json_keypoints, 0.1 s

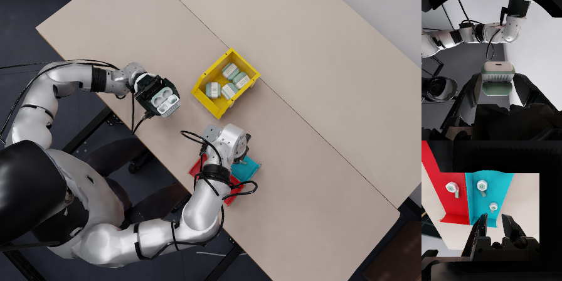R 346 -164 51, 9 -26 -96, 95 32 0, 26. L 280 27 207, 4 -87 50, 100 3 -3, 53. Camera 232 -182 838, 10 13 -99, 75 -66 -1
{"right": {"points": [335.6, -132.5, 166.0, 323.9, -171.3, 50.6, 367.9, -156.3, 50.5]}, "left": {"points": [274.5, 130.8, 147.1, 316.0, 28.1, 205.9, 243.0, 25.9, 208.2]}}

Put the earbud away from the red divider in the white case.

{"right": {"points": [337.4, -136.9, 153.8, 326.0, -176.2, 38.7, 368.9, -161.5, 38.4]}, "left": {"points": [274.4, 130.7, 146.9, 295.4, 27.3, 206.3, 263.2, 26.4, 207.3]}}
